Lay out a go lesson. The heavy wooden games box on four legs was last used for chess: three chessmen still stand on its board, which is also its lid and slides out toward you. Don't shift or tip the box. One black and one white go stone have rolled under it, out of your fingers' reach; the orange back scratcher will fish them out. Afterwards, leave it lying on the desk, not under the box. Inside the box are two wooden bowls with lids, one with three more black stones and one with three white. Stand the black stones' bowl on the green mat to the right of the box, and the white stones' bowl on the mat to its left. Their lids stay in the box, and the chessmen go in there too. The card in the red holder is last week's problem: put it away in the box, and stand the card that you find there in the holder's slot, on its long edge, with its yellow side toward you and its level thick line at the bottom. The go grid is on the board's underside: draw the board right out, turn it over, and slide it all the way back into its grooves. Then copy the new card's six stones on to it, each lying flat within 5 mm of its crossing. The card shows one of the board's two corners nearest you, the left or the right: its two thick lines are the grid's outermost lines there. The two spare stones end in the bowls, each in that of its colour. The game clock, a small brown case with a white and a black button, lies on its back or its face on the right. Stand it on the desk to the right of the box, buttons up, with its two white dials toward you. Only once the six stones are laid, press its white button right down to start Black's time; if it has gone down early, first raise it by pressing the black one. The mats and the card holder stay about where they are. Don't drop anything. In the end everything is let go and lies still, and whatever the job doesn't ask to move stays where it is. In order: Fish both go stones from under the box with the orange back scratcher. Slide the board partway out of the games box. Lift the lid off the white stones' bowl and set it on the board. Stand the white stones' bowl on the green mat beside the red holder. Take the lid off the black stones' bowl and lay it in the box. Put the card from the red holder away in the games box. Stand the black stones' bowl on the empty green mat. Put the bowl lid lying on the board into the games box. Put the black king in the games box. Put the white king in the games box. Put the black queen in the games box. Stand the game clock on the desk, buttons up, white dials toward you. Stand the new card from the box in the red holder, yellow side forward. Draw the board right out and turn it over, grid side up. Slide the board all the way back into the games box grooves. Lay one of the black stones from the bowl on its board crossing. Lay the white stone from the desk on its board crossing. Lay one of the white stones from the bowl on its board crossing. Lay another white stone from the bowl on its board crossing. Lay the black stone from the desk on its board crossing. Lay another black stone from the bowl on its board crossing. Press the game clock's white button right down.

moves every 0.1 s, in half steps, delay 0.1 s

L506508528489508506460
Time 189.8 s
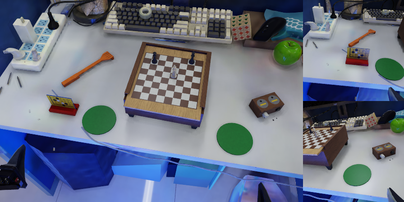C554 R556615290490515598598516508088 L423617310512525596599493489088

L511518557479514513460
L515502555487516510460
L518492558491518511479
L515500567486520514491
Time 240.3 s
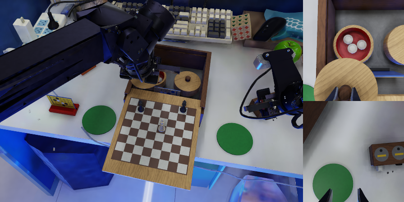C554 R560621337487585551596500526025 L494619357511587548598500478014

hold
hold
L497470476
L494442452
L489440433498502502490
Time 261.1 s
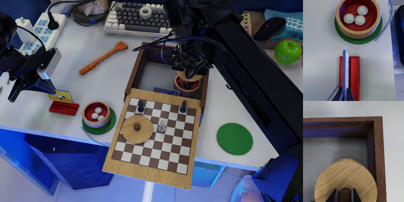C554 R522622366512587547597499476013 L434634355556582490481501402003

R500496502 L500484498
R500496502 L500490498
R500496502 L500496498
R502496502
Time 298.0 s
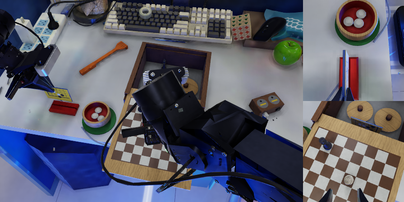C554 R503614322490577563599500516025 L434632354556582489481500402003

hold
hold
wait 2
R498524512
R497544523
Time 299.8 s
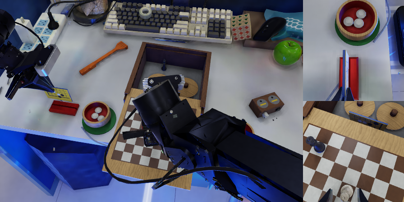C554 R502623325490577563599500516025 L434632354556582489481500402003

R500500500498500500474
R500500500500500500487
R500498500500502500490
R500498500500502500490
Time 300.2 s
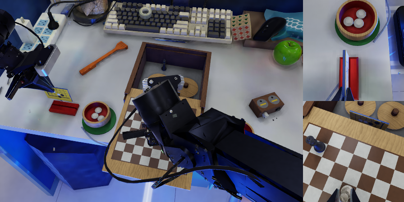C554 R502623326490578562599500516011 L434632354556582489481500402003

R500498500500502500490
R502488500
R502476500
R502462500
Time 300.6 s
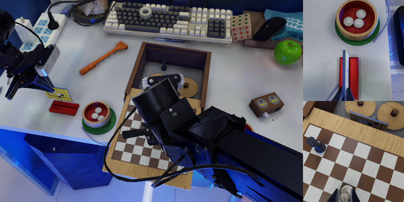C554 R502621326490578562599500516011 L434632354556582489481500402003

R504454499
R504466498
R504486498
R504496498
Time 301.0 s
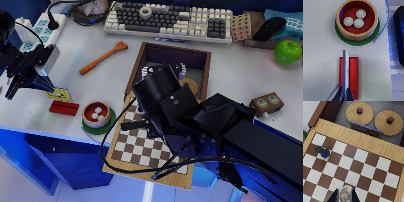C554 R502616326491578562599500516011 L434632354556582489481500402003

R502496500
R500496500
R500494500
R502496500
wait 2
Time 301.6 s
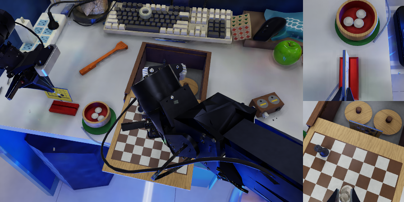C554 R503616326491578562599500515011 L434632354556582489481500402003

hold
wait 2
R504502530
R510504559
R512508577
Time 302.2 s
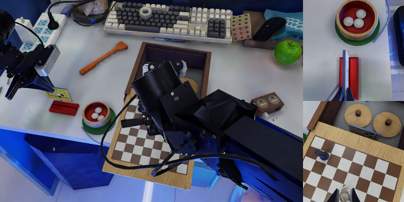C554 R503615329491577563599500514011 L434632354556582489481500402003

R504510548
R500512546
R502514560
R507520574
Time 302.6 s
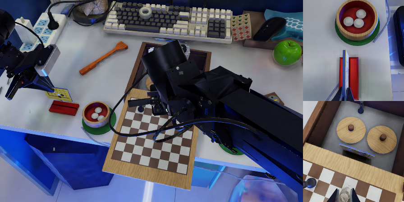C554 R505617342491578563599500514011 L434632354556582489481500402003

R506514550
R500514548
R500514561502496500490
R505524572
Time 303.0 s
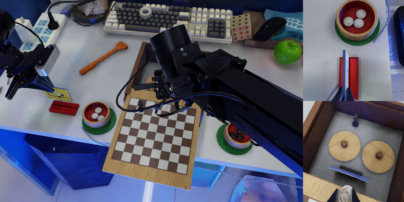C554 R507619351492577563599500513011 L434632354556582489481500402003

R506518548
R502516546
R504516560
R505524570
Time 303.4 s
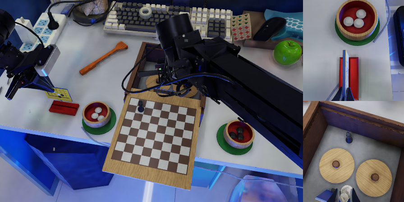C554 R508622364492576564599500513011 L434632354556582489481500402003

R510522543
R506520544
R501518558
R505526570498498500490
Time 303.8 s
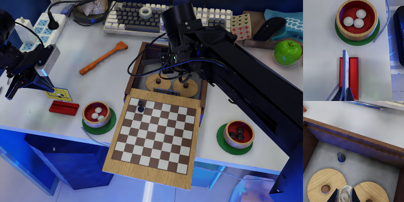C554 R510624376492576564599500513011 L434632354556582489481500402003

R509524539
R507542519
R499554522
R492552519
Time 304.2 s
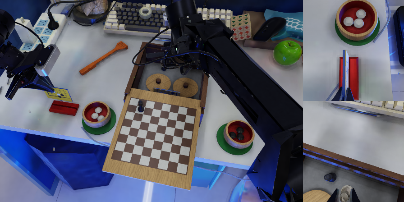C554 R513631383494577563599499511011 L434632354556582489481500402003

R493540509
R495516507
R495510507
R496508502
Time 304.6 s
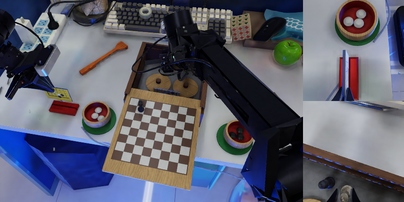C554 R513636384493578563599499512011 L434632354556582489481500402003

R496506502
R494504501
R494500503
R494500503
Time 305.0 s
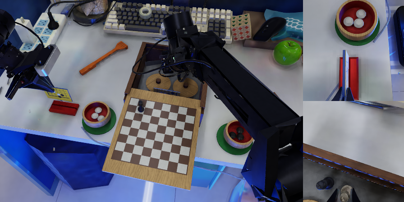C554 R513637384493578562599499512011 L434632354556582489481500402003

R494500503
R496500502502496502514
R498502500500498502510
R500502500500500500506
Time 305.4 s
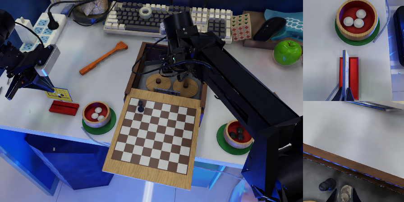C554 R512637384492577563599500513016 L434632354556582489481500402003

hold
hold
hold
R502488498
R502476498
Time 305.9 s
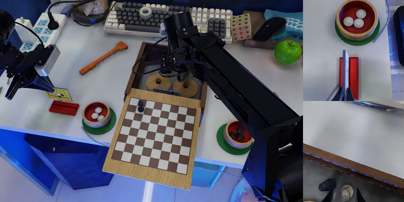C554 R512637384492577563599500513020 L434632354556582489481500402003

R496444488
R493420479
R483422450496498501500
R468430425
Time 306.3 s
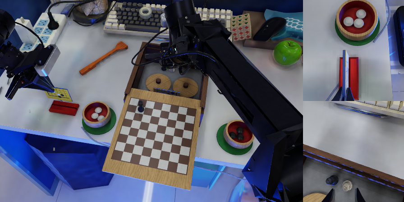C554 R512627382492578563599499513020 L434632354556582489481500402003

R461454418496498501506
R462472426498498500506
R470484439
R472484441
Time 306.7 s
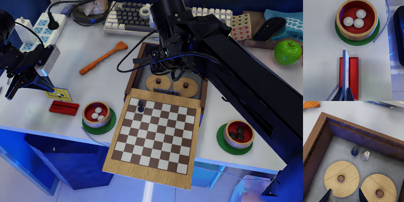C554 R505619365491580560599499517025 L434632354556582489481500402003

R472482437500502502500
R470482437
R470484437500500502500
R472488437498500500500
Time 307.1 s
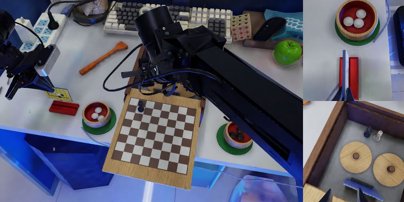C554 R499616353490580559599499517025 L434632354556582489481500402003

R472488441
R485492462
R492496469
R492498469
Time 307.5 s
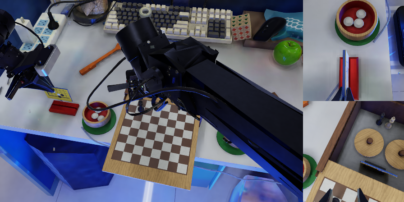C554 R494614345489580559598500519025 L434632354556582489481500402003

R492494471
R488494471
R493498477498500500500
R497500480
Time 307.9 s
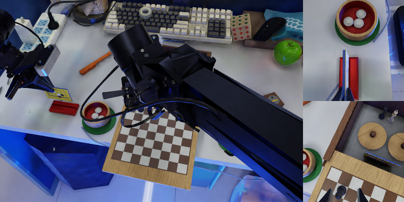C554 R493613340489580559598500518025 L434632354556582489481500402003

R496500482
R496498482
R496498482
R498498486
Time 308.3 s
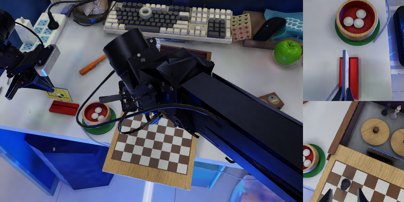C554 R491613337489580558598500519025 L434632354556582489481500402003

R499500490
R501502494
R503502496
R504502498
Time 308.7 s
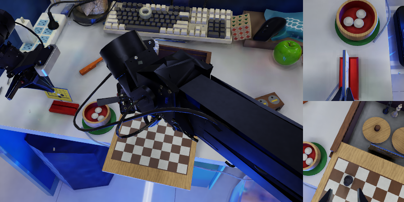C554 R491613336489580558598500518025 L434632354556582489481500402003

R504500498
hold
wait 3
R497528508
R496548515
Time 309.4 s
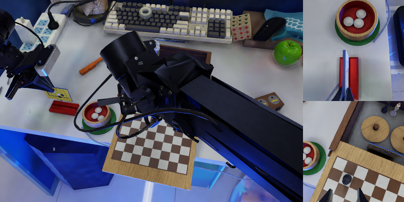C554 R491613336490581558598500518025 L434632354556582489481500402003

R494544517
R494532515
R496522513
R497520510
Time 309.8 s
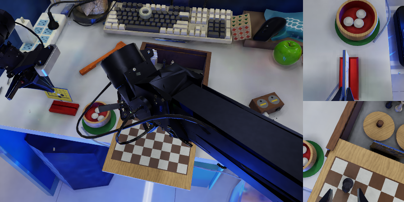C554 R490619337490581558598500518025 L434632354556582489481500402003

R497518508
R497512506
R497508504
R497508504
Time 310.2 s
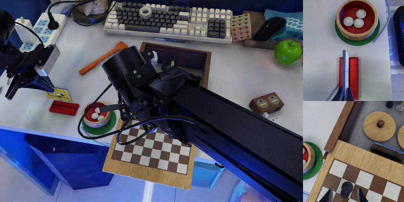C554 R490621338490580559599500517025 L434632354556582489481500402003

R497506504
R497506504
R498504502
R498500502500498500475
